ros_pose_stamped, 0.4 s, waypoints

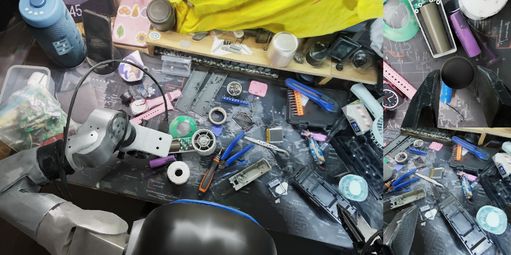R 160 -276 203, 74 35 -57, 39 -92 -6, 82. L 189 160 75, 1 -27 -96, -100 3 -2, 31. Camera 86 26 737, 26 6 -96, 23 -97 0
right_pose: {position: {x: 0.1596, y: -0.2757, z: 0.2029}, orientation: {x: -0.872, y: -0.161, z: -0.447, w: 0.119}}
right_gripper: {position: 0.0822}
left_pose: {position: {x: 0.1894, y: 0.1598, z: 0.0750}, orientation: {x: 0.689, y: -0.712, z: 0.099, w: 0.090}}
left_gripper: {position: 0.0311}

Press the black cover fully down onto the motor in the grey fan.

right_pose: {position: {x: 0.1596, y: -0.2757, z: 0.2030}, orientation: {x: -0.871, y: -0.162, z: -0.447, w: 0.119}}
left_pose: {position: {x: 0.2258, y: 0.0813, z: 0.0816}, orientation: {x: 0.576, y: -0.790, z: 0.141, w: 0.153}}
left_gripper: {position: 0.0000}
